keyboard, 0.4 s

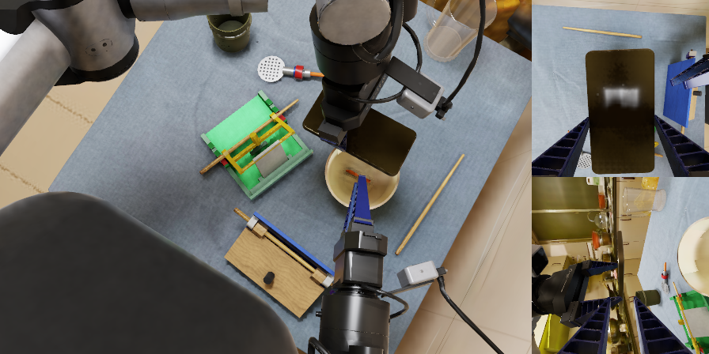R 137 671 102, 19 18 97, -2 98 -18, 30. L 134 676 193, 24 92 -30, -50 -15 -85, 83. Camera 904, 0 99 17, 100 0 0

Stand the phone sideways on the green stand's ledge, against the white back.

R> a1 r4 w7 i1 q1 x1 L> d6 w1 e1 x40
